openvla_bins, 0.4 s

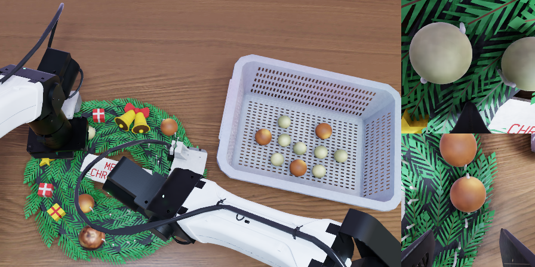R -33 112 775, 6 0 100, 98 18 -6, 49. L -255 40 835, 0 44 90, 100 -5 3, 0. Camera 833, 11 -40 -91

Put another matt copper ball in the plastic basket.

128 128 129 128 128 127 132 128 128 128 128 128 128 0
